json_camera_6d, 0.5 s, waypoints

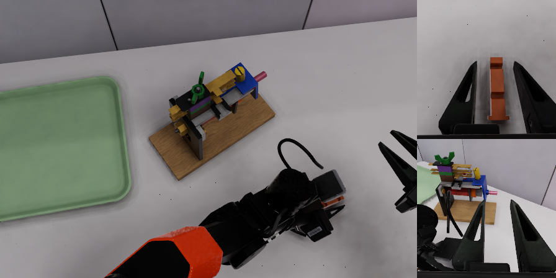R 260 8 702, -67 -69 27, 74 -63 24, 24. L 228 112 909, 81 -13 58, 38 86 -33, 35. Camera 912, 0 -36 -93
{"right": {"position": [0.260, 0.008, 0.702], "rotation": [0.002, -0.362, -0.932, 0.741, -0.625, 0.244], "gripper": 0.024}, "left": {"position": [0.228, 0.112, 0.909], "rotation": [0.453, -0.486, -0.747, 0.378, 0.864, -0.332], "gripper": 0.035}}

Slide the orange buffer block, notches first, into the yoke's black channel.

{"right": {"position": [0.260, 0.008, 0.702], "rotation": [0.002, -0.362, -0.932, 0.742, -0.625, 0.244], "gripper": 0.024}, "left": {"position": [0.235, 0.112, 0.916], "rotation": [0.452, -0.493, -0.743, 0.384, 0.860, -0.336], "gripper": 0.029}}
